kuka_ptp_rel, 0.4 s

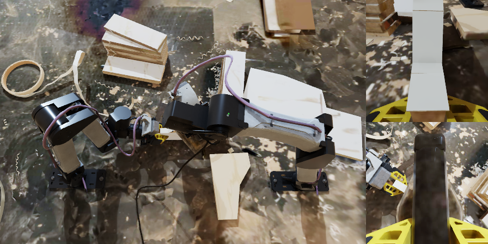R joints 83 111 125 -83 30 42, 135 0 275, 54 24 -81, 54 -83 11, 26. L joints -45 107 16 67 41 16, 161 85 43, 3 -96 -29, -100 -3 -1, 16. Camera -179 6 962, 39 1 -92, 1 -100 -1

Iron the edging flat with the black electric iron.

R: PTP_REL {A1 -0.07, A2 -0.23, A3 -0.51, A4 0.41, A5 -0.05, A6 -0.08}
R: GRIP(0.0)
L: GRIP(0.0)
